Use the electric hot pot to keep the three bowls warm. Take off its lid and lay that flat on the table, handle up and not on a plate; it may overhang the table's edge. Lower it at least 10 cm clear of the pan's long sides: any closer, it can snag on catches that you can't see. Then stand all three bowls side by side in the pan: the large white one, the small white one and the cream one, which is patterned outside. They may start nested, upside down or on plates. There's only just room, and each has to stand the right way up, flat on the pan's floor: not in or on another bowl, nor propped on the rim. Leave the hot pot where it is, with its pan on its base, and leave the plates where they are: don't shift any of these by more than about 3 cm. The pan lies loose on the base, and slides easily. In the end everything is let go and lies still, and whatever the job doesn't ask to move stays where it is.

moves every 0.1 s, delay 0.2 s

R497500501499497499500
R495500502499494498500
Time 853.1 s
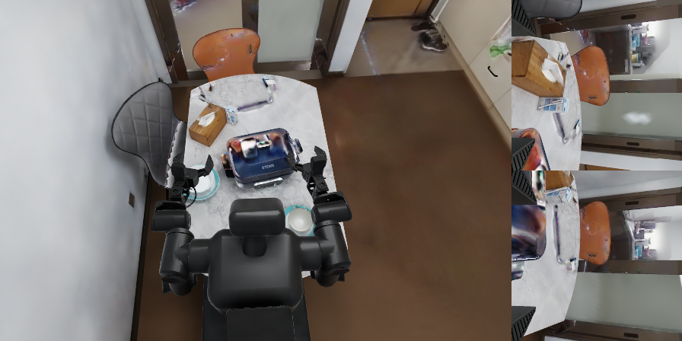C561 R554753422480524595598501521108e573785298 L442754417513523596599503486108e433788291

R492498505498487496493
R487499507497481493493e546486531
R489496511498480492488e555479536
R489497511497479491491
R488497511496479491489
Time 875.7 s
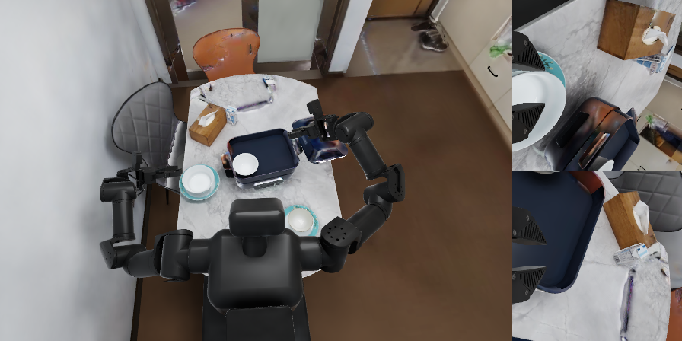C561 R546765447444573538572520566027e615723352 L413793415574549546566455440039e389762307

R556487521508513494500 L498501501
R547490516506510495500e508501490
R539491514505508496500e505502493
R525495508503505498500
R517497506502504498500
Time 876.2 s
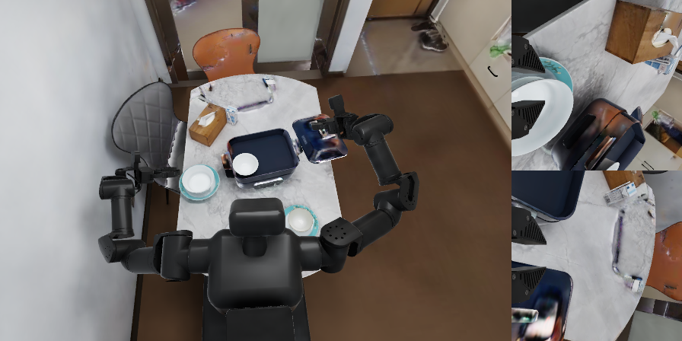C561 R574758457463572559586503551027e622721344 L410797415577550541563452440032e388759311

R508500503
R503501501
hold
hold
hold
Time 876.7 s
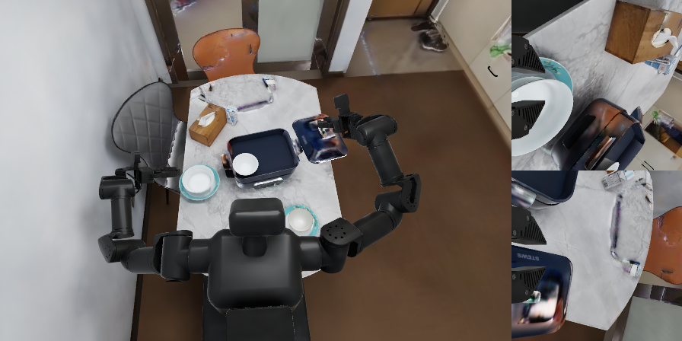C561 R582756459468571563589500546027e623721343 L410797415577550541563452440032e388760312

L510507509
L519514519
L526517522
L516510515
L516514508
L519522506
L516517502499500500468
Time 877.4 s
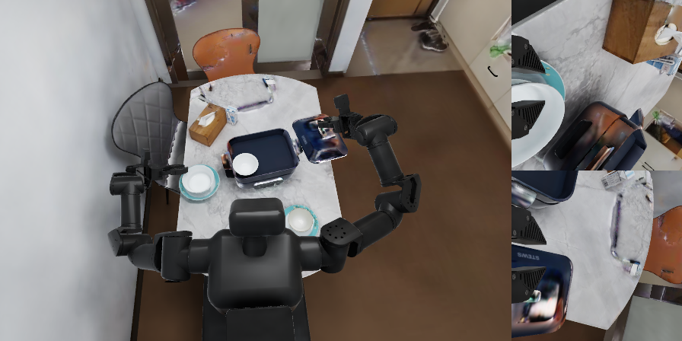C561 R582756459468571563589499546027e623721343 L418802422577550540563452439032e392762317

L505507499499500500468
L499501500500500500478
L500500500500500500495
L500500500500500500495
L500500500500500500495
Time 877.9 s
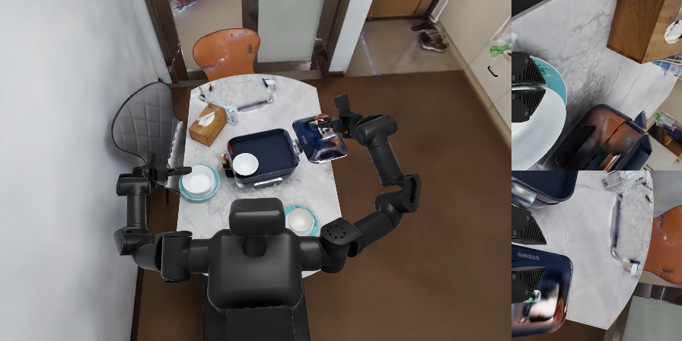C561 R582756459468571563589499546027e623721343 L423808423576550541564452440006e395765318

L500482500
L500464500
L500446502
L500441502
L500437502
L500438502
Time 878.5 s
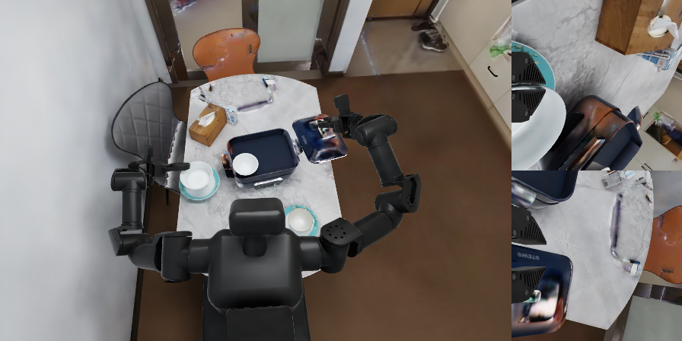C561 R582756459468571563589499546027e623721343 L423797423576551540564451441006e392762318

L500461502
L500485502
hold
L502499500
L501498500
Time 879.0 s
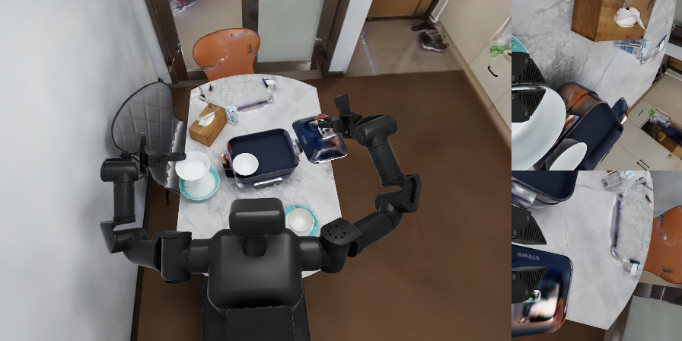C561 R582756459468571563589499546027e623721343 L422775423576550541564452440006e388755321

L501498500
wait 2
L502490501
L504482501
L516472505501502500495
L526468508501504501495
L546471512501505500495
L558478516501504500495
L566487516501505500495
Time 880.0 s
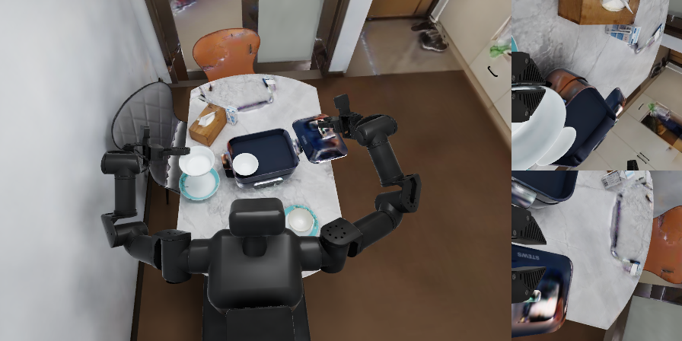C561 R582756459468571563589499546027e623721343 L429765425577550538562452438006e389753326

L565491517501505501495e526502531
L565495517501505501495e529501530
L563497517500504500495
L565499516500504500495
L565498517500504500495
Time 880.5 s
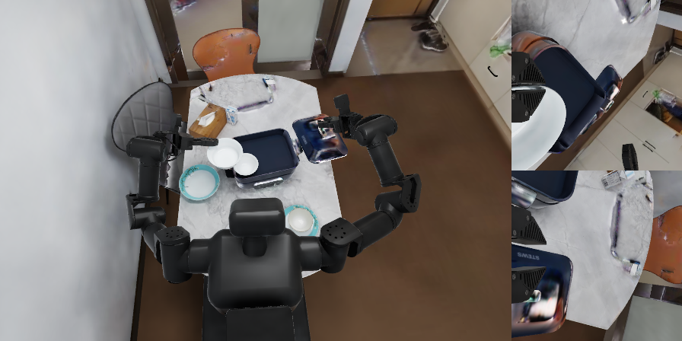C561 R582756459468571563589499546027e623721343 L461759432580550533558453433006e403755342

L565497517500504500495
L565498517500504500495e534490523
L564501517500504500495e531487521
L561504517500504501495
L558510514500504501495
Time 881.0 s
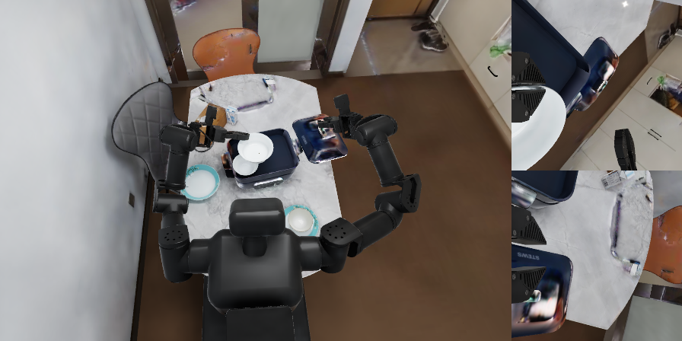C561 R582756459468571563589499546027e623721343 L499758440582550527552453429006e426753356

L552515514500504500495
L537526510500503500495
L526532506500503501495e505495503
L512539503e496500499
L500543503
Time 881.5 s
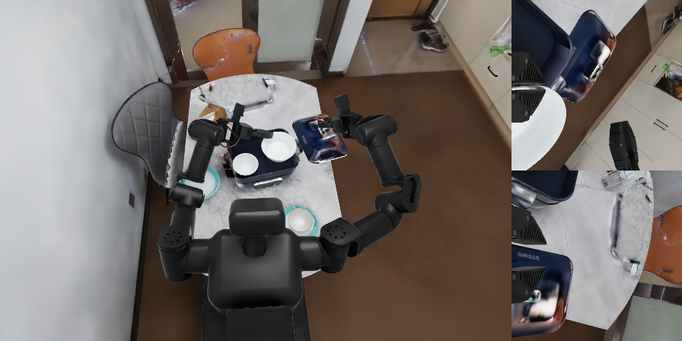C561 R582756459468571563589499546027e623721343 L525765446584549522547453425006e440749361

L498537501
L499531498
L499520499
L499514500e495499500
L500507500e495496501
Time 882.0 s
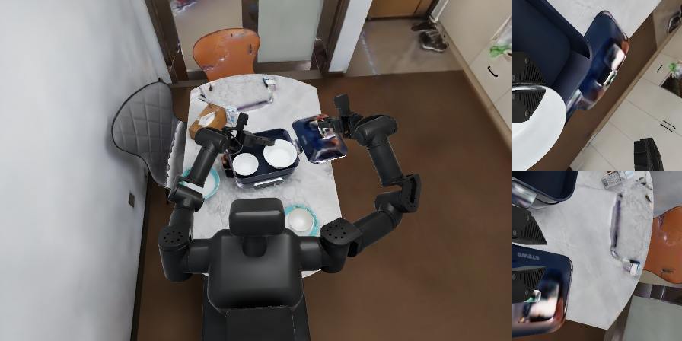C561 R582756459468571563589499546027e623721343 L526781447584551521547454425006e439751360

L497505502
L497505501
L497505501
L497505501
L498505501
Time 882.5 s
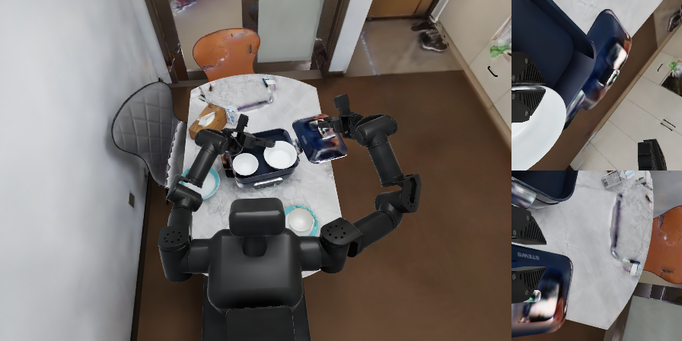C561 R582756459468571563589499546027e623721343 L527782446584550520546453425006e438751360

L498504501
L498504501
L498504501
L498504500
L499503500
L499503500
L499503500
L499503500
L499503500
L499503500
L499503500
L499503500
L499503500
L499503500
L499503500500500501522
L499503500500500501522
L501499498499501499518
L502496498500501498507
L502495500
L502496500
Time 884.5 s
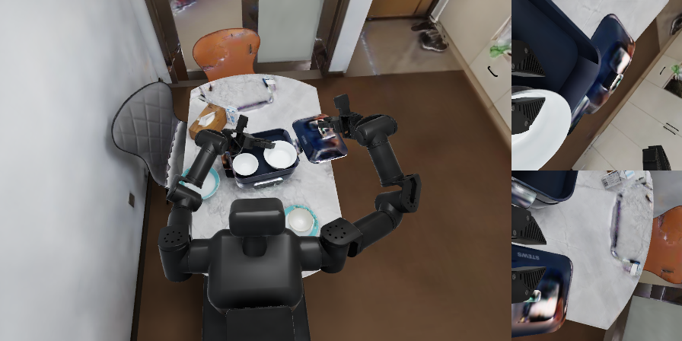C561 R582756459468571563589499546027e623721343 L526785447583551521547454425026e437751360

L502497500
L502497500
L499491503
L496484507
L493474511
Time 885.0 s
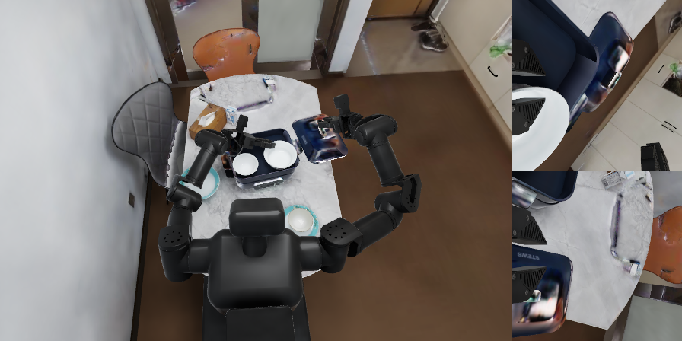C561 R582756459468571563589499546027e623721343 L526784447584551521547453425026e437751360

L492468512500501501500
L498471498500504502500
L505479484500506503500
L513488463499509503500
L518491449499510504500e485505495
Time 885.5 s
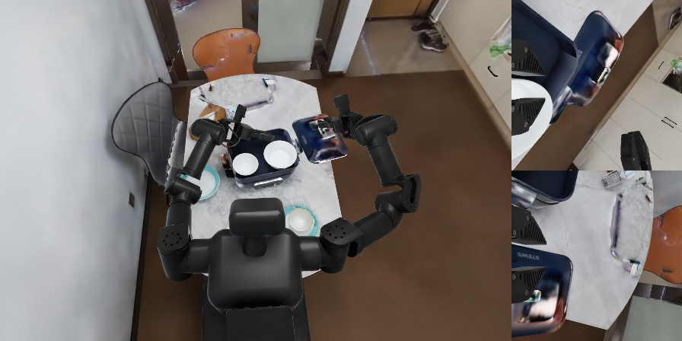C561 R582756459468571563589499546027e623721343 L525771448584552517544454423026e437743364

L521498440499511504500e485509493
L519504439500512505500
L520506437500511505500
L521505438499511504500
L522505438499511503500
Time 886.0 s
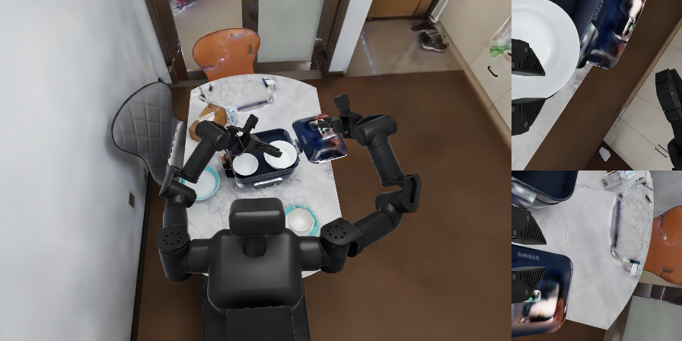C561 R582756459468571563589499546027e623721343 L533768420582558501533455417026e432746362

L521507439499511503500e503509495
L520515440499513504500e500505497
L517525445500513506500
L515534452499513505505
L513543460498513504505
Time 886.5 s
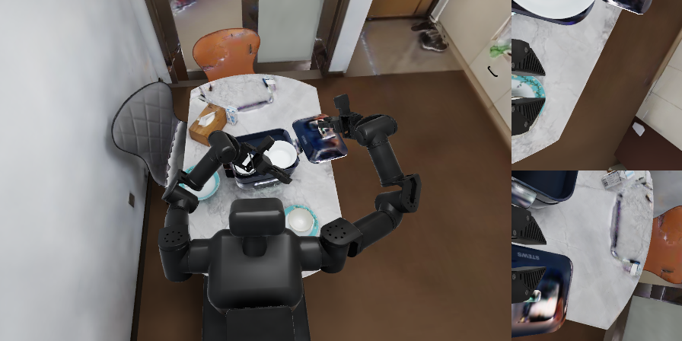C561 R582756459468571563589499546027e623721343 L542773389576563483518456412026e434752359

L506546475499510505505e493492504
L502543485499509504500e494488506
L497533498500505504500
L498522499500503503500
L500508500
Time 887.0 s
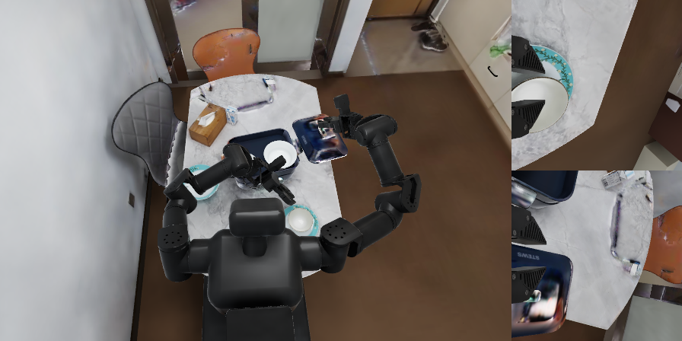C561 R582756459468571563589499546027e623721343 L547792374567567468503454411032e434751359

L500503500
hold
hold
L512509499
L524517497
L528521493
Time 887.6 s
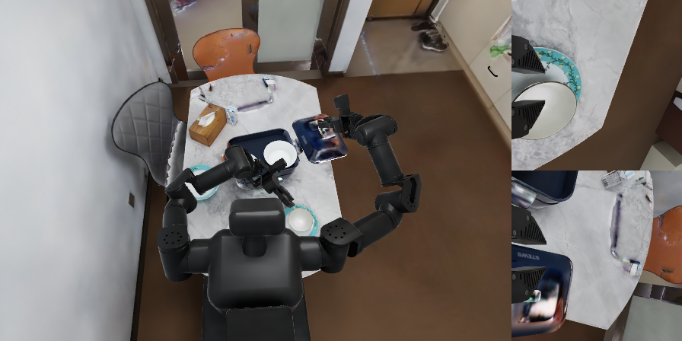C561 R582756459468571563589499546027e623721343 L547796374566568467502455411032e435751359

L520525491
L514527488
L506518491499499501468
L502506495499500500468
L500500499500500500478
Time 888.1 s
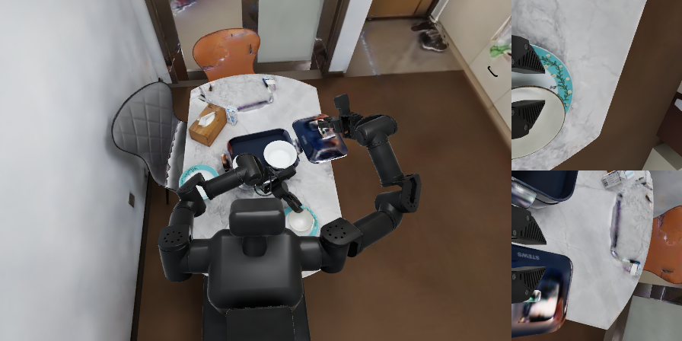C561 R582756459468571563589499546027e623721343 L558807370566568467502455411028e443755358

L500501500500500500495
L500501499500500500495
L500501499500500500495
L500483499
L500465500
L502445502
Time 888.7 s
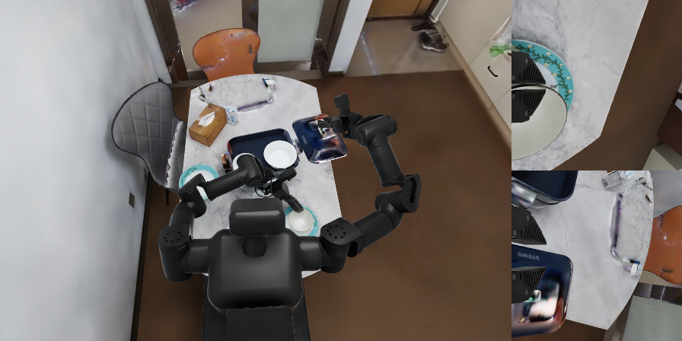C561 R582756459468571563589499546027e623721343 L558807369566568467502455411006e443756357

L502438503e501473515
L502436503e503469517
L501439505
L502463503
L502486503
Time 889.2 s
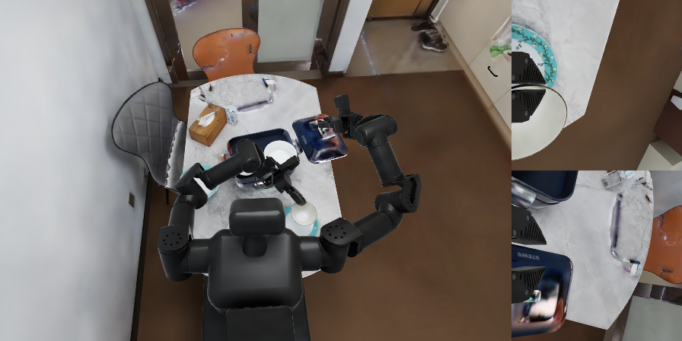C561 R582756459468571563589499546027e623721343 L557781369565568467503454411006e444746363

hold
hold
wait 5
L499491501500497500495
L498483503500494500495
L493476509500490499495
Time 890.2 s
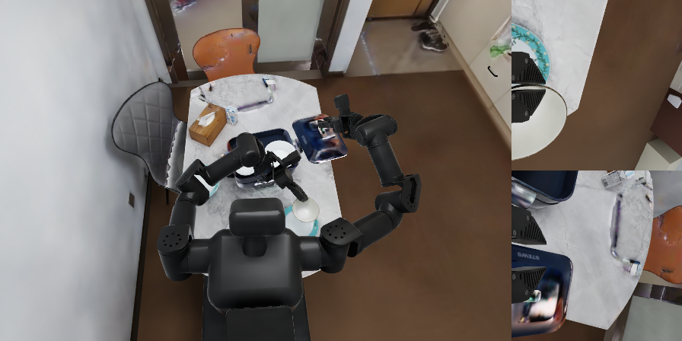C561 R582756459468571563589499546027e623721343 L558774369566568468503455411006e445743364

L487474516499486499495e483497501
L475477531499481498495e461490501
L462485547502477501495
L456493549501478501495
L456496548501480500495
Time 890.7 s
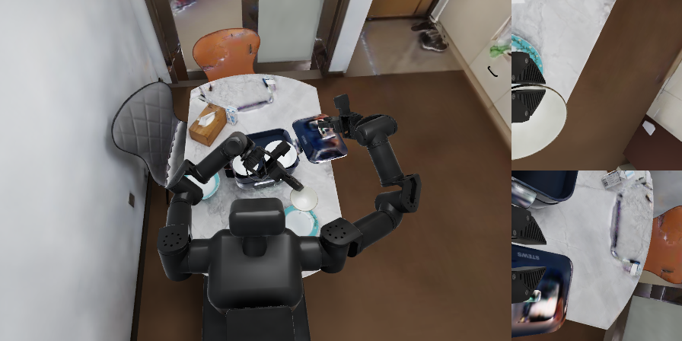C561 R582756459468571563589499546027e623721343 L552763377572567482522454414006e440743364

L454501550500480500495e459495488
L455503548500481499495e463495487
L454504549501481500495
L456504548500481500495
L455504549500480500495
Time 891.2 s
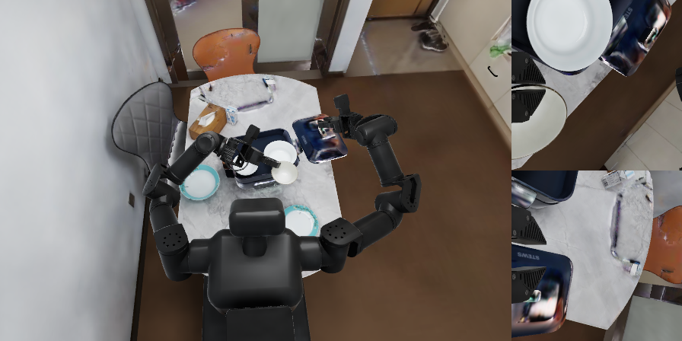C561 R582756459468571563589499546027e623721343 L527761407572568514555455430006e417741359

L453504550500480500495
L454506549500481500495
L455507548500480500495
L460509542500481500495
L464510538500483500495
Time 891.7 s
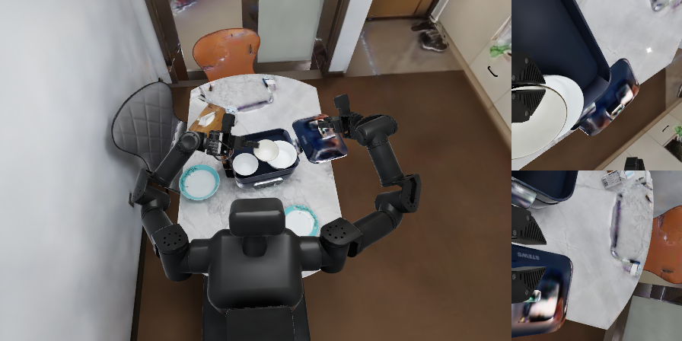C561 R582756459468571563589499546027e623721343 L507763431564567536575456450006e409742355

L472514530500486500495e503512495
L477517524500487499495e504515494
L490526511499491499495
L495534504499494500495
L501532499
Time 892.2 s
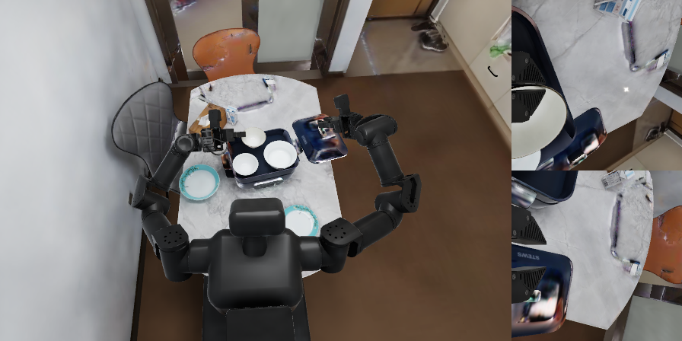C561 R582756459468571563589499546027e623721343 L490769450550567555586456475006e408746352

L502528497
L502518498
L501513499
L500506500
L500504499
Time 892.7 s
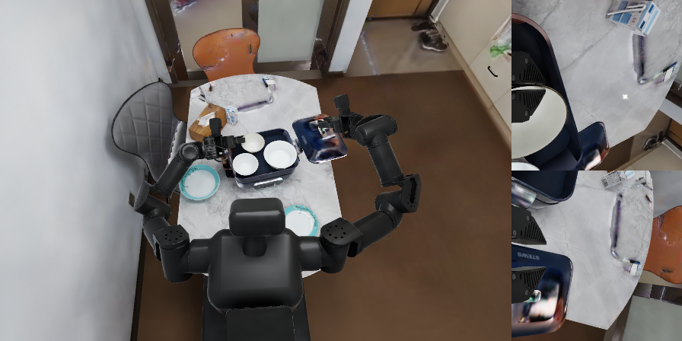C561 R582756459468571563589499546027e623721343 L489782451548567556587455479006e408752348

L501503499
L500502499
L500502499
L500502499
L500502499
L500502499
L500502500
L500502500
L500502500
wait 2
L500502500500500500522
L500501499500500500522
L500499499500500500518
L500497501501500500507
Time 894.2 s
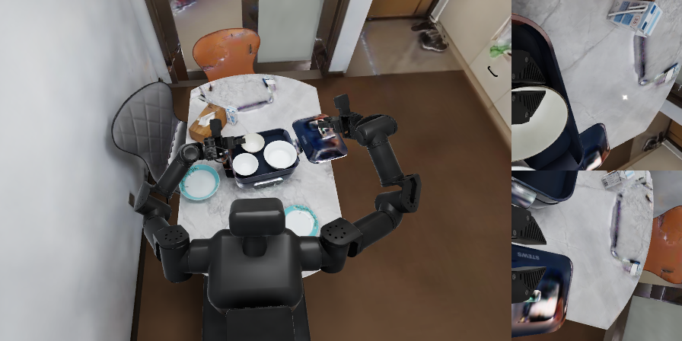C561 R582756459468571563589499546027e623721343 L489783451548567556587456479009e408752348

L500497501
L500497501
L499498501
hold
L497493501
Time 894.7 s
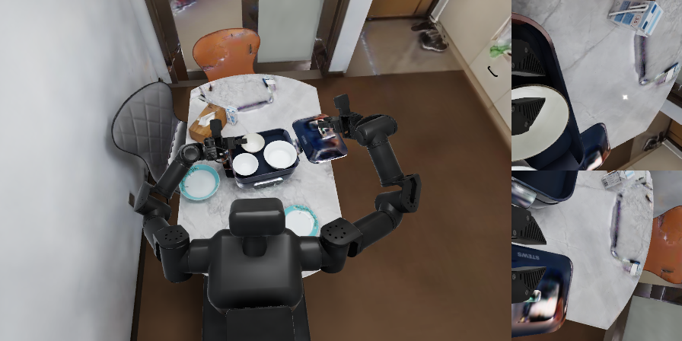C561 R582756459468571563589499546027e623721343 L489783451548567556587456478026e408752348

L494487501
L487475504
L481467507
L473465518500500500520
L468468526500499500520
L470472526501499500525
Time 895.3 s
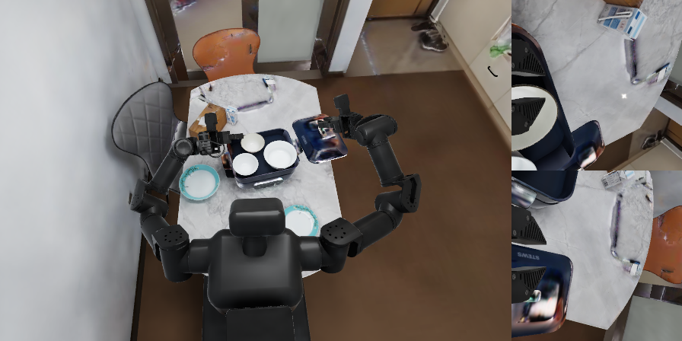C561 R582756459468571563589499546027e623721343 L484773453549567556587455478029e406747350

L476477521500500500516
L484486513500500500514
L490491509500499501508
L496498503
hold
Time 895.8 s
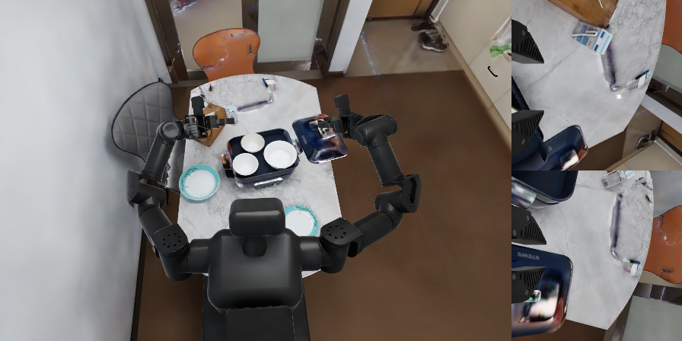C561 R582756459468571563589499546027e623721343 L473761463549566556586455478056e406736355

hold
hold
hold
hold
hold
hold
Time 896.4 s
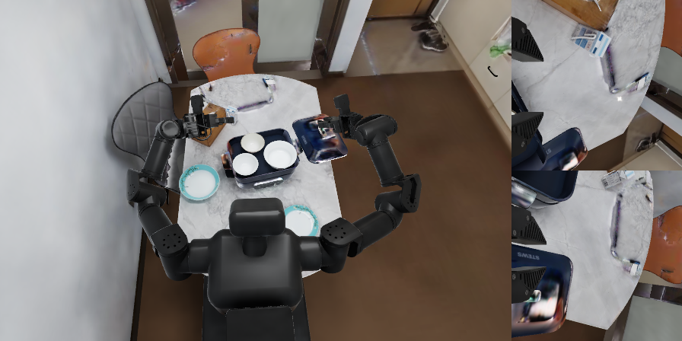C561 R582756459468571563589499546027e623721343 L472761464548567556587456479060e407735356

hold
hold
hold
hold
hold
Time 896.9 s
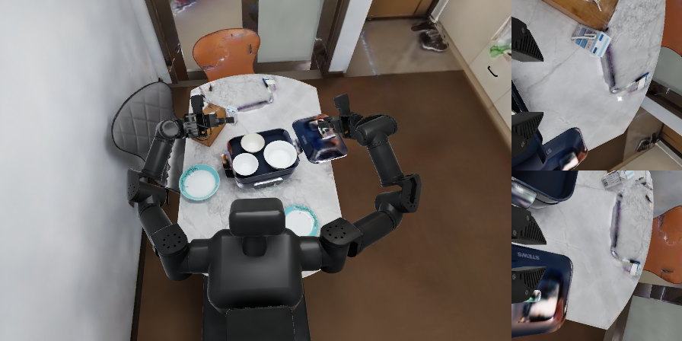C561 R582756459468571563589499546027e623721343 L472761464548567556587456479060e407735356

hold
hold
hold
hold
hold
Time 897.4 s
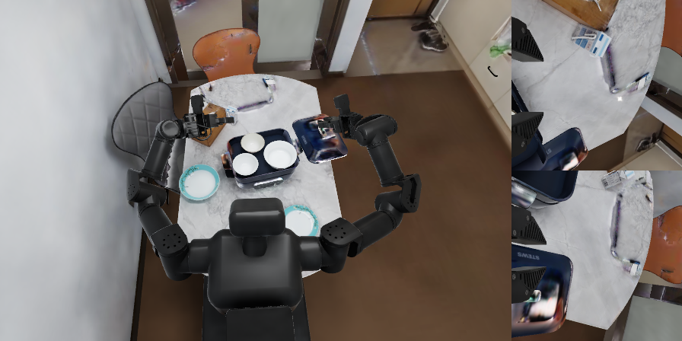C561 R582756459468571563589499546027e623721343 L472761464548567556587456479060e407735356

done
